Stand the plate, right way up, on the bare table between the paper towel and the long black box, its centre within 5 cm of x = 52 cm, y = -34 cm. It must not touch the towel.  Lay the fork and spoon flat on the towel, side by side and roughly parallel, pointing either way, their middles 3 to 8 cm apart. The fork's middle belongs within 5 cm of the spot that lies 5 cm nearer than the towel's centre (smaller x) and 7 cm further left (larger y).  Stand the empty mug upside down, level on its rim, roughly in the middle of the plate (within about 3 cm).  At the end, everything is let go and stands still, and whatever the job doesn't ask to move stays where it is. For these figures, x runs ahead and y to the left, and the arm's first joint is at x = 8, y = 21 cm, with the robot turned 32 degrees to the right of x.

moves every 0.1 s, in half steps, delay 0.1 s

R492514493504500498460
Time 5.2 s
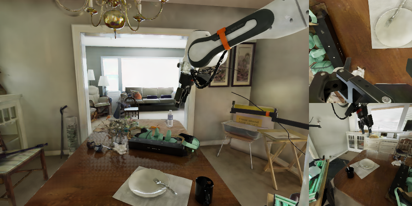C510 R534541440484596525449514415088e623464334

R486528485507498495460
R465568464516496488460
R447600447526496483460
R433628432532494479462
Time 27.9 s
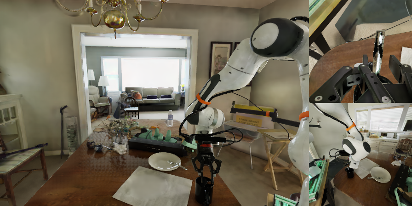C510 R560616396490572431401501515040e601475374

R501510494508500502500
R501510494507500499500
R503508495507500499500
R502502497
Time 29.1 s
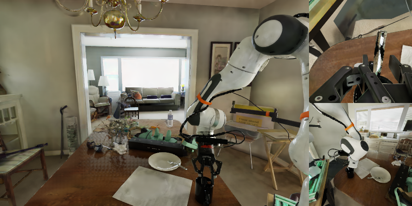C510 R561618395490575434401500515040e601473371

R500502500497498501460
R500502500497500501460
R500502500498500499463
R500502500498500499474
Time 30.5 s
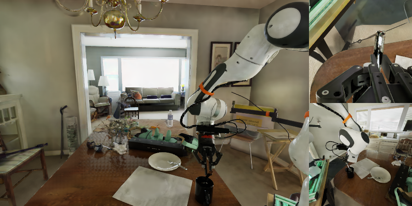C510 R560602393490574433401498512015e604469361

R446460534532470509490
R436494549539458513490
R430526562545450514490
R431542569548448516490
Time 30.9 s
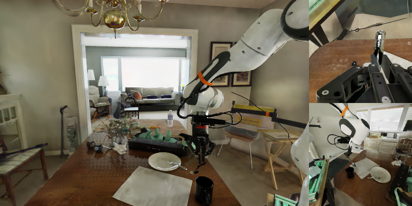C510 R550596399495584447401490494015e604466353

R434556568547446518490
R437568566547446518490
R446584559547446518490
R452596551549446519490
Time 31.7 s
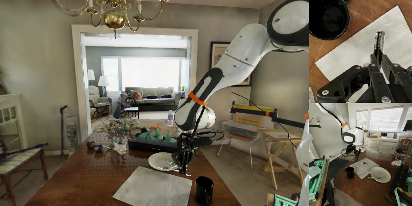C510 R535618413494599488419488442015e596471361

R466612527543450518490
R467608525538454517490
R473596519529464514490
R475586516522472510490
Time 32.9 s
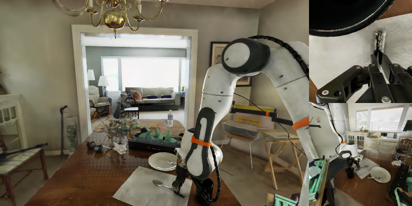C510 R531647417483598512442500418015e578488379

R486504508
R486504508
R487504506
R491502504
R496500502
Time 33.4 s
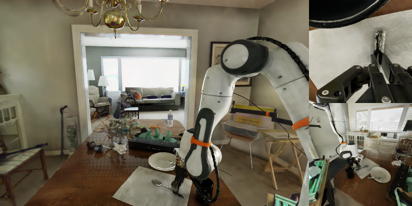C510 R529647418482598512443500418015e577489379

hold
hold
hold
R501498498500500500516
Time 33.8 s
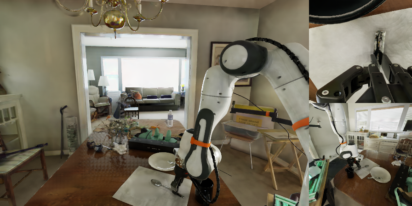C510 R529648418482597513444500417015e577489380

R499498497500500500516
R499498497500500500516
R499498497500500500508
hold
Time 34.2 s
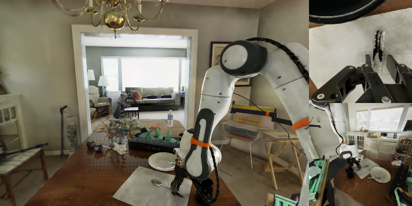C510 R529648418482597513444500417032e577489380

hold
R501488498
R501478498
R506452510498504499500
R511426520496506495500
R533410560488516489500
R549400592481526480500
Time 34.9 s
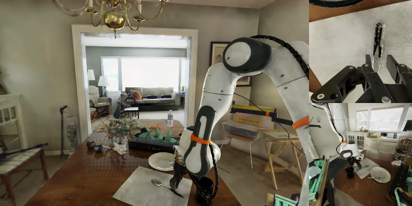C510 R528643421481597512443499418032e580486379

R562410622477534475500
R563428637475538475500
R558456637474540476500
R553482638473540478500
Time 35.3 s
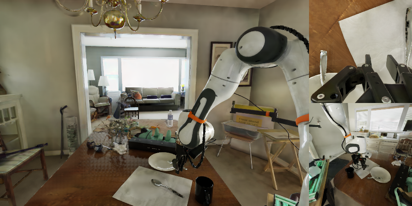C510 R539630442495600504430500429032e590481378

R543500626475538479500
R533514616474536481500
R518520586478530485500
R506522563484524488500
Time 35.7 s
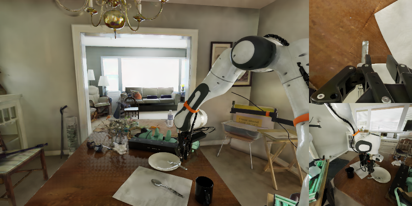C510 R547627459503600496421500439032e590485384

R496518532489518491500
R490512513491514495500
R489506499493510496500
R491502495495508497500
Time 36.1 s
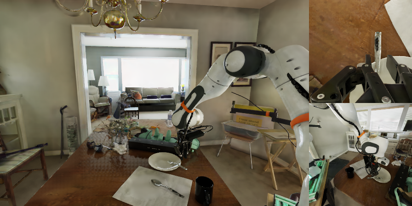C510 R548630466506600492418500443032e589490389

R493500492495508497500
R493502492495508497500
R493502492495506497500
R494502494497504498500
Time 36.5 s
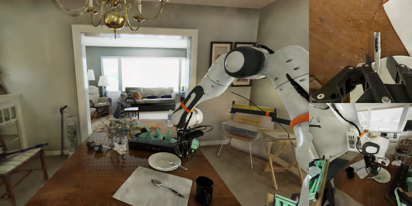C510 R547629465506599490416500445032e589490389

R497502498
hold
hold
hold
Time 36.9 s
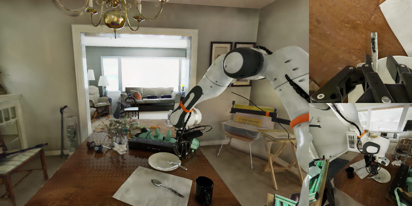C510 R547630465507599489416500446032e588491389

hold
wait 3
R499510497500496500500
R500520496500492500500
R499544493500486500500
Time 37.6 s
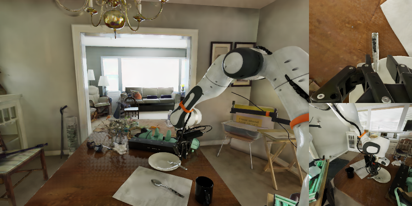C510 R547630464507599489416500446032e587492390

R499564493502480501500
R500570500502482501500
R499570506503486502500
R500554512506490501500
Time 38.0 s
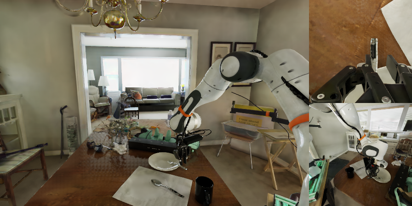C510 R547639462508599487418499442032e586495392

R498538515506490501500
R498520515506490501500
R498510515506492501500
R498504515508492502500
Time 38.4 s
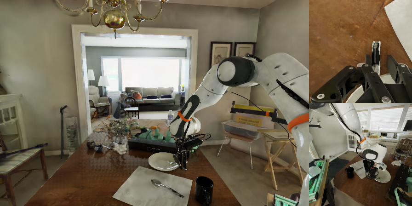C510 R547643462508599487419499442032e585498394

R499504513506492501500
R502504513506492501500
R502504513506492501500
R501504510505494503500
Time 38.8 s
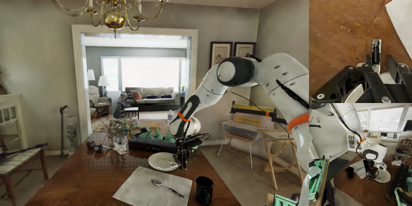C510 R547643463508599489420500440032e585498394

R502504505
hold
R504502498
R505500496
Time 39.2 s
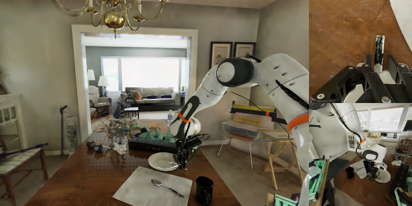C510 R546644464508599490421500439032e585498394

R503498495
R503498495
R502496497
R502496497
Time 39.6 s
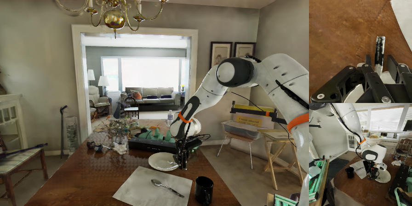C510 R547644464508599490421500439032e585498394

R501496498
R499496497
R499494497
R498494496
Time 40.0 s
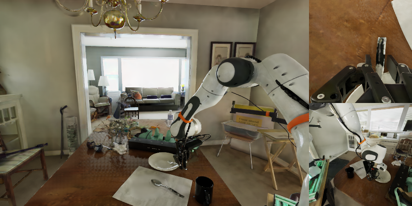C510 R547644464507599490421500439032e585498394

R498494496
R499496497
hold
hold
hold
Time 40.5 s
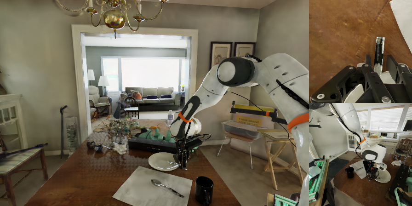C510 R547643463507599490421500439032e585498394

R500500500500500500468
R500500500500500500468
R500498500500500500471
R500498500500500500482
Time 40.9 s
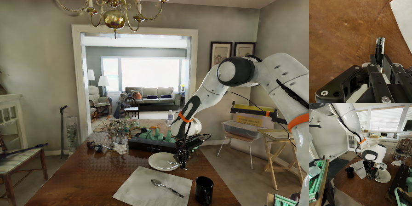C510 R547643463507599490421500439014e585498394

R500498500500500500486
R500500500500500500486
R500488500500500500486
R500478500
R498454495
R496434486498498499490
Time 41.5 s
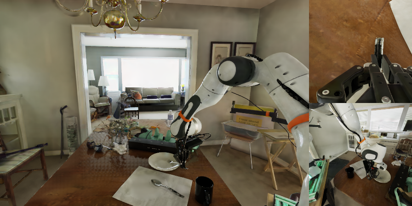C510 R547641464507599491421500439014e586496393

R482438446500492500490
R471448410501486503490
R455472364504480505490
R446490340508476507490
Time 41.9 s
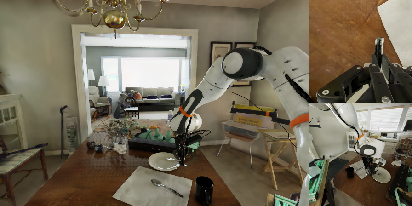C510 R542634456505600492424498435014e586490387

R440502326510474506490
R441506321512474507490
R443504325511478509490
R443502329513480510490
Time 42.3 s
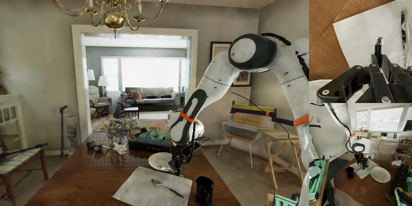C510 R531636429501600497436498423014e584483377

R451506352511482509490
R456510371512486507490
R469524418509492505490
R483538458505500503490
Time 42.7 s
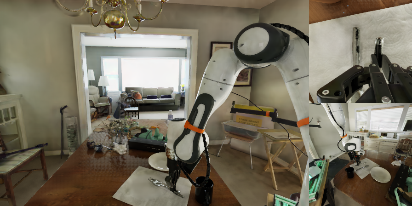C510 R524639406496600501446499416014e580481371

R492546493
R495556513503506499490
R495552518503506499490
R488546516503506499490
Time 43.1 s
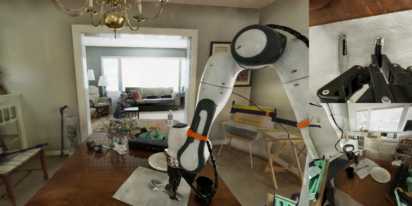C510 R524643403496600501447499415014e577482370

R482532515503506499490
R479522516503506499490
R478516518503506499490
R480512519503506499490
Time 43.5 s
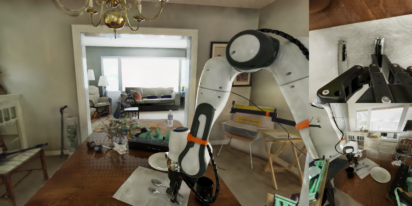C510 R525646403496600501447499415014e575485372

R480512519503506499490
R483512518503506499490
R485514514
R491512508
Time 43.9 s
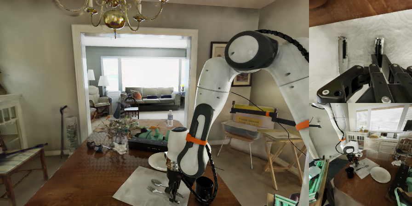C510 R524646404496600502446500416014e574485372

R495508504
hold
hold
R503496499
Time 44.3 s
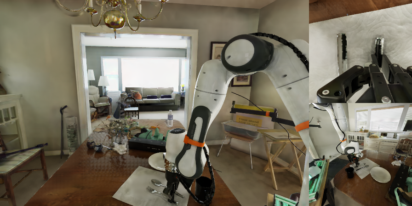C510 R522648405496600503445500417014e573487372

R503496499
R501496498
R501496498
R501496498
R501496498
R501496498
R501496498
R501496498
R501496498
R501496498
R501496498
R504496498
R504498498
R505498496
R505498496
R505498496
R504498498
hold
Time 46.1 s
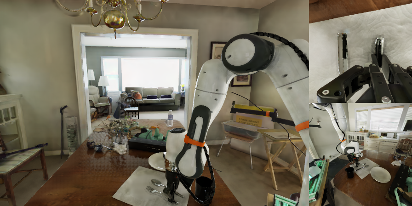C510 R523647405496600503445500417014e573487372

hold
hold
hold
R500502500500500500516
R500500500500500500516
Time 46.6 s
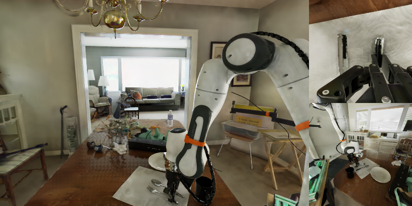C510 R523647405496600503445500417014e573486372

R500500500500500500516
R500500500500500500507
hold
hold
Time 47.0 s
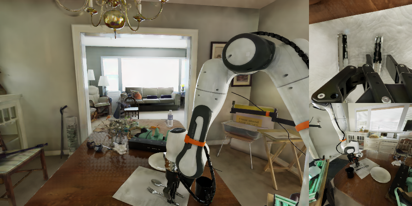C510 R523647405496600503445500417030e573486372

R500490500
R500478500
R504454500500492496540
R513434498500484491540
R524426498504466481540
R535428499506450473540
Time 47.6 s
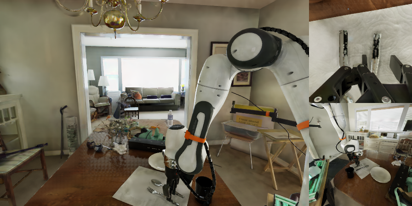C510 R523642405498600503448502414047e576483369

R541434496509440468536
R543440497511436465526
R542446494509434464516
R543450497509434464506
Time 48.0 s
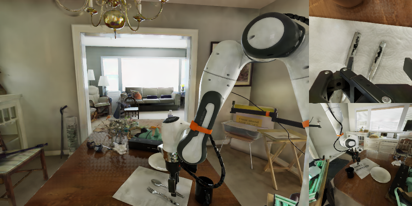C510 R528633405512599509475512404085e581477362

R545454498509434464500
R547460499508434465500
R550466496506432465500
R553470496506432465500
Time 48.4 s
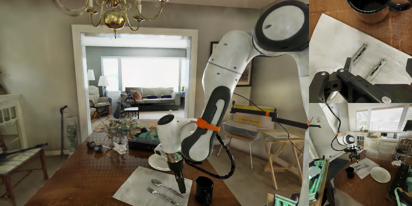C510 R536626404527594522515519403087e584473357

R556476495506432465500
R557480493506432465500
R557484493506432465500
R558484491506432465500
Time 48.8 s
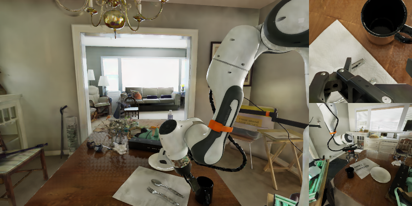C510 R545623404534586537550517415087e587471353

R558484491506432465500
R558484491506434465500
R552484490505438466500
R546486492503442470500
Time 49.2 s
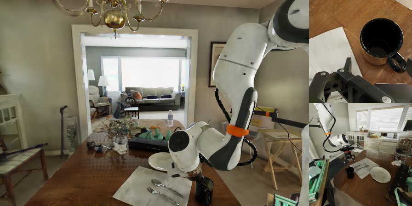C510 R555622403535578552577508436087e589470350

R532488493502456476500
R520488493501466482500
R507490495499480490500
R498492496498486495500
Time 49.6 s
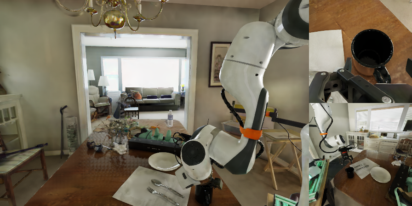C510 R560621402533573560587501451087e591468349

R493494496499492497500
R492494498499494497500
R490496497498494499500
R490496497498494499500
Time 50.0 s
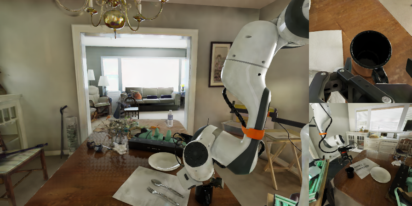C510 R560621402532573561588501452087e592468348

R492498498
R497498498
hold
hold
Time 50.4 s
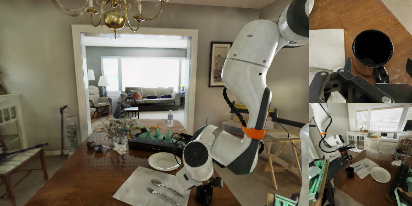C510 R559620402531573561589500455087e592468348

hold
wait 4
R497510501
R499516502
R501536507
